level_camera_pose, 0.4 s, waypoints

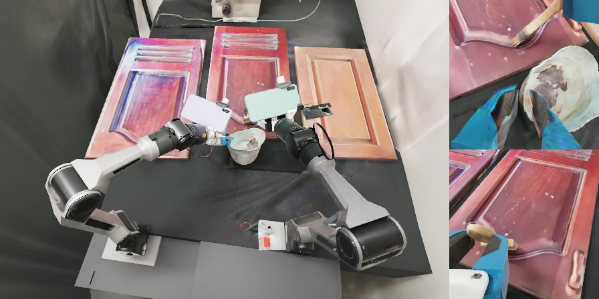R 109 712 542, -21 57 79, 97 -1 26, 25. L 11 782 482, 45 76 46, 84 -19 -50, 8. Camera 883, -1 88 48, 100 1 0
R527678386479557579597499526025 L503695370545576546584481450008

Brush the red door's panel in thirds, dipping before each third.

R531662382480554582597500524000 L503695370545576546584480450006
